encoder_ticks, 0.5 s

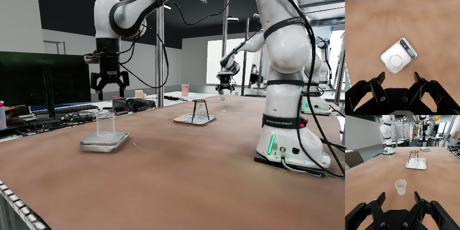R joints 4 35 1 -103 57 103 -136, 539 -261 134, -34 80 -50, 93 36 -5, 87. L joints 11 17 17 -110 -12 128 43, 559 809 197, 7 -5 -100, -13 -99 4, 88. Camera -121 1322 310, 58 -78 -21, -80 -60 0
2099,2445,2062,874,2699,3220,499,87,2176,2241,2247,796,1914,3510,2539,88

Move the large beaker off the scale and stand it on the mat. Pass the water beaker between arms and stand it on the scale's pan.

2099,2549,2088,939,2701,3229,432,87,2168,2334,2258,897,1944,3472,2492,88
